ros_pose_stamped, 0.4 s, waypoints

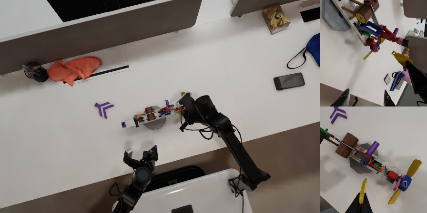R 398 -107 277, 38 46 -80, 53 -82 -21, 3. L 271 54 293, 61 -50 -61, 52 -33 79, 38. Camera 277 27 1353, 16 -4 -99, -26 -97 0
right_pose: {position: {x: 0.3978, y: -0.1070, z: 0.2765}, orientation: {x: -0.919, y: -0.240, z: -0.254, w: 0.183}}
right_gripper: {position: 0.0034}
left_pose: {position: {x: 0.2710, y: 0.0539, z: 0.2926}, orientation: {x: 0.796, y: 0.416, z: 0.174, w: 0.403}}
left_gripper: {position: 0.0382}

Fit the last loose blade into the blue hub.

right_pose: {position: {x: 0.4202, y: -0.1514, z: 0.2227}, orientation: {x: -0.933, y: -0.294, z: -0.193, w: 0.069}}
right_gripper: {position: 0.0000}
left_pose: {position: {x: 0.2514, y: 0.0191, z: 0.2606}, orientation: {x: 0.869, y: 0.173, z: 0.360, w: 0.293}}
left_gripper: {position: 0.0394}
